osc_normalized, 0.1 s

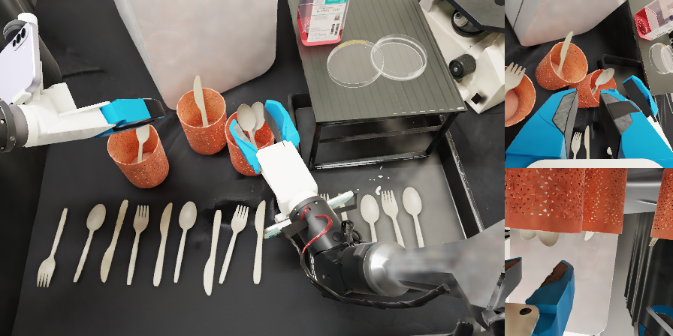R 391 -17 159, 91 38 -17, -38 92 0, 43. L 363 132 225, 50 -59 -64, -13 -78 61, 23. Camera 3 -7 715, 46 -1 -89, -7 -100 -3

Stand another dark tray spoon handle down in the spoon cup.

[-0.092, -0.051, -0.020, 0.070, 0.133, 0.027, 0.39, 0.000, 0.000, 0.000, 0.000, 0.000, 0.000, 0.68]
